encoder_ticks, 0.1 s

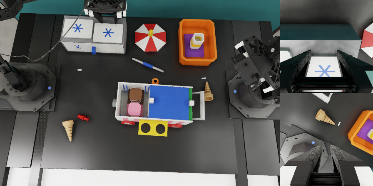R joints 1 -42 35 -1 89 -29, 0 -296 232, 0 17 -98, 86 50 9, 17. L joints 40 15 6 0 70 -49, 263 146 104, 0 0 -100, -2 -100 0, 46. Camera -219 13 791, 26 0 -97, 3 -100 1
2061,1568,2442,2042,3057,1716,17,2501,2215,2115,2053,2841,1487,46

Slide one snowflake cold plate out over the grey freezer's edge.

2061,1568,2442,2042,3057,1716,17,2480,2190,2142,2052,2832,1466,47
